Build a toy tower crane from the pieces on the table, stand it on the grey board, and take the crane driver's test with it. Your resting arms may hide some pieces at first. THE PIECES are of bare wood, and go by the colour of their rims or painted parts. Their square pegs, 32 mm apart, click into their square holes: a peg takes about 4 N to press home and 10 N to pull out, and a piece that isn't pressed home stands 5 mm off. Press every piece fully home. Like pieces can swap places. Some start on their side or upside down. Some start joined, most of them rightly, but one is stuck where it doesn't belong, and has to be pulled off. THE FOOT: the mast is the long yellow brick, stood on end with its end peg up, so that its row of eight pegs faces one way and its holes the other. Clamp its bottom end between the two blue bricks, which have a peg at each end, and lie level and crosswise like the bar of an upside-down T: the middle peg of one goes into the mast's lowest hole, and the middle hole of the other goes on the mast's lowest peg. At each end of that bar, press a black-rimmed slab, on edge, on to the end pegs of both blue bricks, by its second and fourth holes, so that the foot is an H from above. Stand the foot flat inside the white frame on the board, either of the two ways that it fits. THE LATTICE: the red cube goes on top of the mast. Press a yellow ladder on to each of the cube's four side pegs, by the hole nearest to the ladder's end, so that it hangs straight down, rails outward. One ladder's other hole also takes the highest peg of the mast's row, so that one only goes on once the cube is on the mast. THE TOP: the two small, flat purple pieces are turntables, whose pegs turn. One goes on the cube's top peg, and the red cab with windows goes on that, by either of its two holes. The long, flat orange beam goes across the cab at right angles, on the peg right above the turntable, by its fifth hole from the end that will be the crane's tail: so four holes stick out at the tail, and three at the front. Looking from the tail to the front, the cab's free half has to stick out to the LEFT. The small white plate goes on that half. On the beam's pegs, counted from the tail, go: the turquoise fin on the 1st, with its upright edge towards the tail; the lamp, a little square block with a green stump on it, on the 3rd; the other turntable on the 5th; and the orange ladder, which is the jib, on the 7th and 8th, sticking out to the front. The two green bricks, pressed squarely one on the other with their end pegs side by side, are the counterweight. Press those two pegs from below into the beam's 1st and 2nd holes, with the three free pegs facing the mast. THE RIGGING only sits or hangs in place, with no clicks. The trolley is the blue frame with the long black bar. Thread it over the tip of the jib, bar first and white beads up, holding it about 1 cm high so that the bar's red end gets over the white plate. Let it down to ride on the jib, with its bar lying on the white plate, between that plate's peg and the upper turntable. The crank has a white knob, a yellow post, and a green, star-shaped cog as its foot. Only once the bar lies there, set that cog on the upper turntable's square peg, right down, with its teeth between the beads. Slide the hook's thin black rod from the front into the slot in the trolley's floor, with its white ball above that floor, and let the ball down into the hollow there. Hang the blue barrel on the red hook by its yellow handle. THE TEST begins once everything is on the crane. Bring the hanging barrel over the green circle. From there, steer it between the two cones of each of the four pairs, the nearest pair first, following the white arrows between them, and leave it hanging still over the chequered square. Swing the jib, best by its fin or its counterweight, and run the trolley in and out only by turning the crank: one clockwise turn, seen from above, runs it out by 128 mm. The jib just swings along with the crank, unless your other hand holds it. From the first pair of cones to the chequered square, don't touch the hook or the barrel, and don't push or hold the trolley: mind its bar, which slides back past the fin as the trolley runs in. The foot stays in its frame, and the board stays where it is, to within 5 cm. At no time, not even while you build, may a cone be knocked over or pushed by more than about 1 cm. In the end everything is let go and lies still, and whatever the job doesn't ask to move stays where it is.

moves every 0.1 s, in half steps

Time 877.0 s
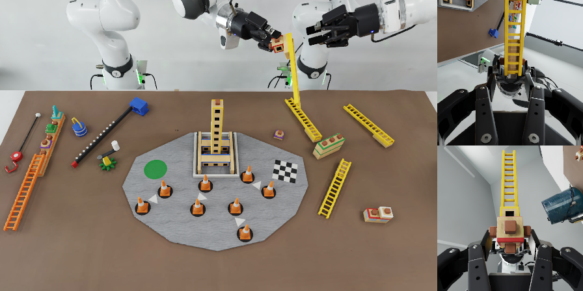C554 R548634437568486428543588523053e419587538 L564627437409541507459412476045e610587550

L532484499502506498500
R498500496504500500490 L536500495504506494500
R494500492508502498490 L548512490506506490500
R483504477524502497490 L581536481509506480527
R471508467538504493490 L605556472511504472527
